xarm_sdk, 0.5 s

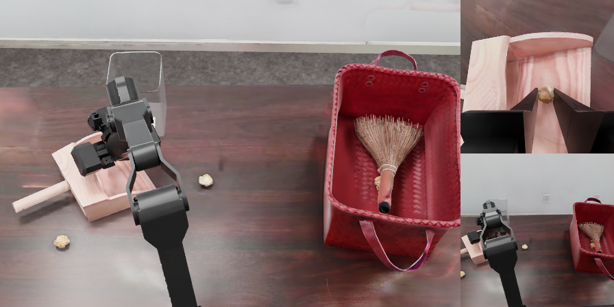R 483 64 42, 34 37 -86, 31 -91 -27, 15. Camera -287 37 1074, 55 -18 -81, -31 -95 0
arm.set_servo_cartesian([483.2, 64.3, 42.4, -162.6, -25.1, 11.2])
arm.set_gripper_position(145)

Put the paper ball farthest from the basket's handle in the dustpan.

arm.set_servo_cartesian([486.7, 69.6, 31.4, -162.5, -25.2, 11.1])
arm.set_gripper_position(373)
